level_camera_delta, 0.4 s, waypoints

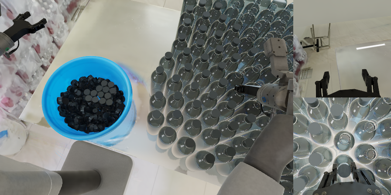R 310 567 251, 4 87 49, 100 -1 -6, 29. L -442 568 556, 42 21 88, 90 0 -43, 72. Camera 799, -1 93 36, 100 1 0

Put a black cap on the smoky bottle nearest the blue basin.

R500506499500500500485
